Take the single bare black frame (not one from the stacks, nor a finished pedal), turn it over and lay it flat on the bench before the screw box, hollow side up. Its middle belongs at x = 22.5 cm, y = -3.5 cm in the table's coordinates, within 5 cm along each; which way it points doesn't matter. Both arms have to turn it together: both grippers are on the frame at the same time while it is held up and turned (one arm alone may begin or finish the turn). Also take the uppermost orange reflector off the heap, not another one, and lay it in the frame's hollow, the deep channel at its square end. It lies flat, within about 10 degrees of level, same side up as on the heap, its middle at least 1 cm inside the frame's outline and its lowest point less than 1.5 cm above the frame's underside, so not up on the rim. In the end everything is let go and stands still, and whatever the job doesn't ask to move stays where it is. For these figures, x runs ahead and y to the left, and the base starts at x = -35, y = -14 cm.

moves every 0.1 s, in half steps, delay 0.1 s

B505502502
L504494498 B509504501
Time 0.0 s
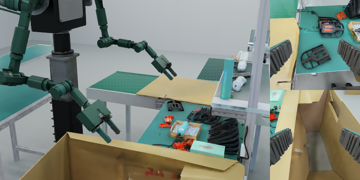C521 R476672561567569471461499408080e360620607 L566672773566569471460499408080e452620825 E500556

L504494500 B514506501
L504494500 B516508500
L506492498 B517508500
L506494498 B517509500
L504496498 B517509500
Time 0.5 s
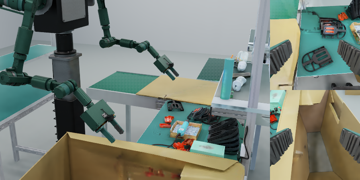C521 R481672561567569471461499408080e364620607 L570672773566569471460500408080e456620825 E500556

B518509500
B518509500
B518508500
B517508501
B517508500
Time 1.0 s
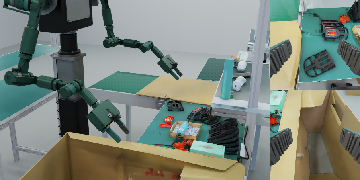C521 R487672561567569471461499408080e370620607 L577672773567569471460499408080e463620825 E500556

B517508500
B517509500
B517509500
B517509500
B517508500
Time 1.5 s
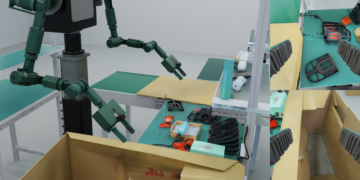C521 R493672561567569471461499408080e377620608 L583672773567569471460499408080e469620825 E500556

B517508500
B517508500
B517509500
B517509500
B518509500
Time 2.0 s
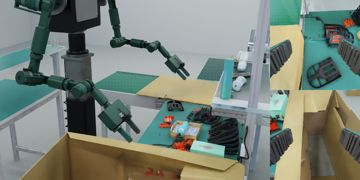C521 R499672562567569471461499408080e383620608 L589672774567569471460499408080e475620826 E500556

B518508500
B518508500
B517508500
B517509500
B517509500
